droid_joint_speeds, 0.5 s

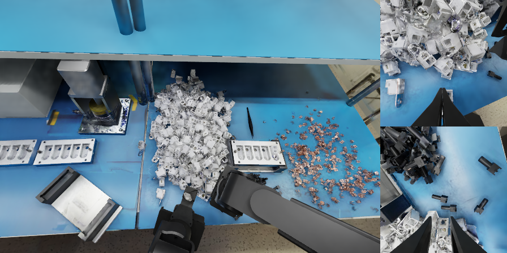R joints -77 32 113 -74 113 -3 -54, 523 -213 39, 23 -10 -97, -83 49 -25, 24. L joints 32 3 -58 78 21 35 -59, 482 -100 47, 59 -25 -77, -38 -92 1, 0. Camera 432 -68 553, 50 -10 -86, -7 -99 8

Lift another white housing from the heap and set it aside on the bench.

[0.00, -0.02, -0.01, 0.04, 0.00, -0.02, 0.00, 0.77, 0.00, 0.00, 0.00, 0.00, 0.00, 0.00, 0.00, 1.00]
